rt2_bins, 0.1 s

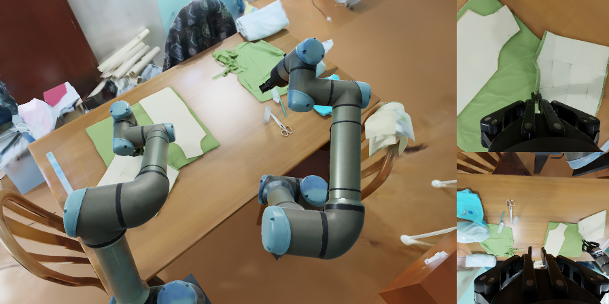R 373 -358 409, 47 2 -88, -3 100 1, 24. L 630 116 77, 0 0 -100, -64 77 0, 9. Camera -165 229 1276, 40 -31 -86, -61 -79 0

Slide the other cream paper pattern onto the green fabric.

0 128 128 128 128 128 128 185 138 116 126 128 128 109 255
